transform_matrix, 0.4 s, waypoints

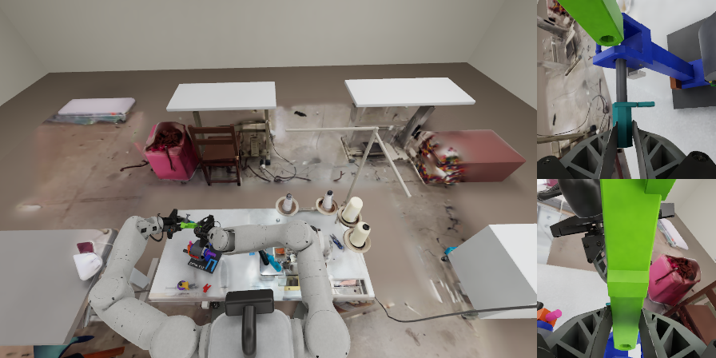R 491 292 254, 56 71 -44, 80 -32 50, 20. L 551 349 192, 45 -60 -66, -67 27 -69, 14. Camera -71 -56 1216, 66 -2 -75, -5 -100 -2
right matrix: -0.215 0.803 0.556 0.491 0.630 -0.321 0.707 0.292 0.746 0.502 -0.438 0.254; gripper: 0.020
left matrix: -0.598 -0.667 0.445 0.551 -0.752 0.274 -0.600 0.349 0.278 -0.693 -0.665 0.192; gripper: 0.014

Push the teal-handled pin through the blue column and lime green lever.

right matrix: -0.201 0.799 0.567 0.492 0.625 -0.341 0.702 0.289 0.755 0.496 -0.430 0.252; gripper: 0.006
left matrix: -0.600 -0.664 0.446 0.551 -0.751 0.275 -0.600 0.349 0.276 -0.695 -0.664 0.193; gripper: 0.000
